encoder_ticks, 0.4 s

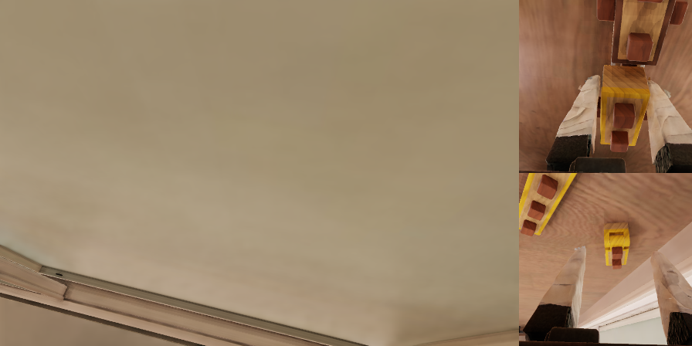R joints -22 113 -45 -51 1 -113, 270 -515 90, 15 -35 -92, 96 26 5, 49. L joints -59 152 -78 -30 51 -45, 24 -45 57, 1 1 -100, 4 -100 -1, 31. Camera 521 97 952, -45 -9 -89, -19 98 0
1799,3331,1542,1467,2060,767,49,1373,3780,1165,1712,2629,1537,31

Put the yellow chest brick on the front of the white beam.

1788,3414,1431,1477,1987,721,50,1369,3783,1164,1709,2627,1536,0
